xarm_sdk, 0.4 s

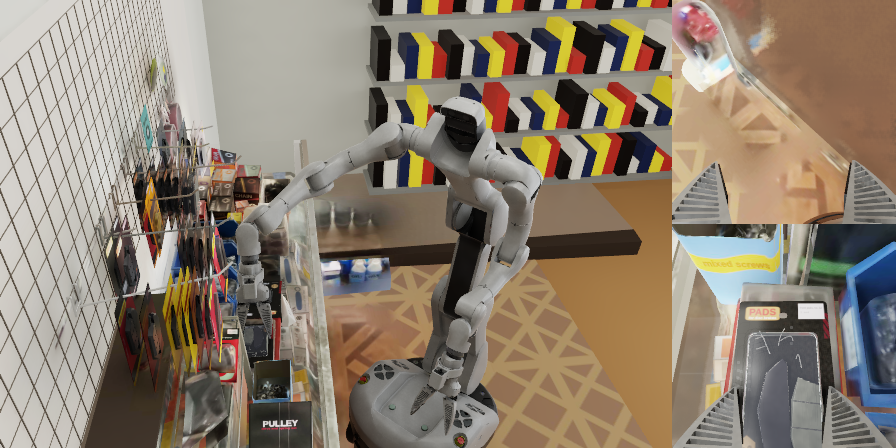R 699 -275 84, 29 31 -91, 71 -70 -1, 81. L 437 241 -181, 49 3 -87, 3 -100 -2, 119. Base. Camera 1578 794 1446, -63 -53 -56, -64 77 0
right.set_servo_cartesian([699.2, -275.1, 84.1, -179.3, -24.9, 45.0])
right.set_gripper_position(574)
left.set_servo_cartesian([436.9, 241.4, -180.5, -178.8, -29.4, 0.8])
left.set_gripper_position(844)
base.move(0.0, 0.0, 0.0)

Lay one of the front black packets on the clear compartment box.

right.set_servo_cartesian([699.1, -274.4, 84.4, -179.3, -24.9, 44.9])
right.set_gripper_position(679)
left.set_servo_cartesian([436.9, 241.4, -180.7, -178.8, -29.3, 0.8])
